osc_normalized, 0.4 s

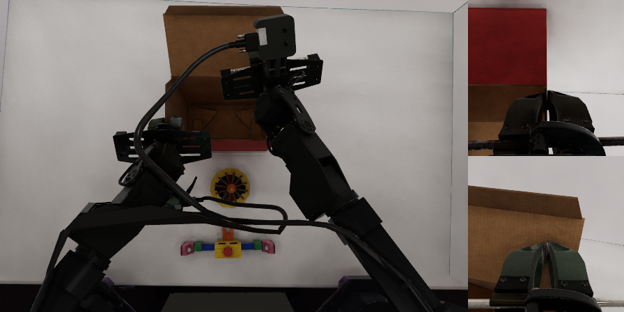R 519 -58 298, 81 13 -57, 16 -99 0, 0. L 403 100 231, 55 0 -84, 0 100 0, 3. Camera 298 -4 854, 7 -1 -100, -1 -100 1

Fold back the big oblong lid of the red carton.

[-0.135, -0.050, 0.085, 0.000, 0.000, 0.000, 1.00, 0.000, 0.000, 0.000, 0.000, 0.000, 0.000, 1.00]
